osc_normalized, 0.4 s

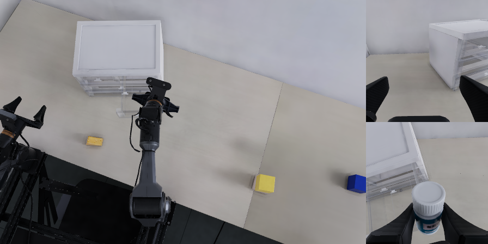R 350 -172 290, 56 17 -81, 9 -98 -15, 36. L 183 299 208, 98 1 -20, 1 -100 -3, 98. Camera -14 -393 1328, 28 9 -95, 34 -94 1

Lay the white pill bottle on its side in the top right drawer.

[-0.045, 0.203, -0.023, -0.026, 0.110, 0.124, 1.00, 0.000, 0.000, 0.000, 0.000, 0.000, 0.000, -1.00]
